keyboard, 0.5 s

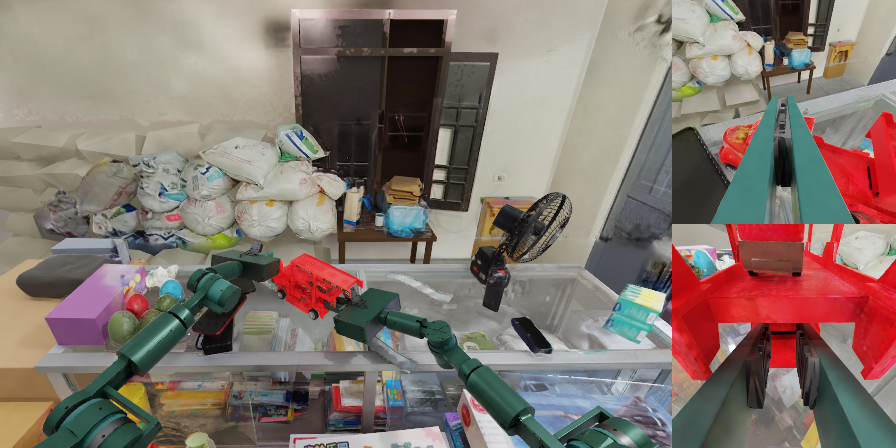R -10 557 669, -74 26 62, 64 1 76, 17. L -196 502 809, 29 35 89, 95 0 -31, 0. Base. Camera 614, 0 44 90, 100 0 0

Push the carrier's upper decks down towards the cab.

R> d15 r5 s13 j1 x1
